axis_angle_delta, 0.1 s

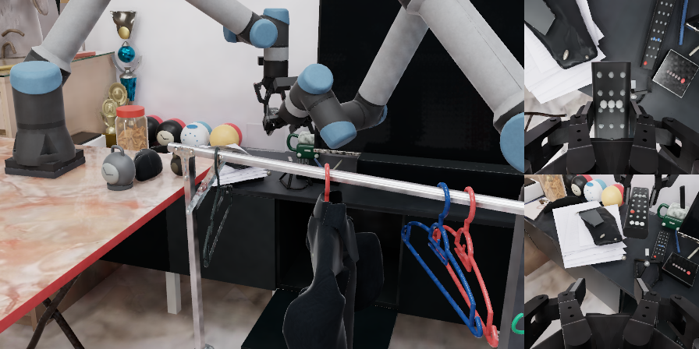R 298 60 797, 65 45 -61, 58 -82 0, 57. L 505 130 802, -1 1 -100, 40 -92 -1, 39. Camera -1286 -336 1213, 91 26 -32, 27 -96 0

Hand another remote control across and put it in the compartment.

right position: 0.0 0.0 0.0; rotation: -0.39 -0.79 0.47 0.1; gripper: 5.7
left position: -7.0 0.7 1.8; rotation: -0.01 -0.05 1.00 8.5; gripper: 0.0
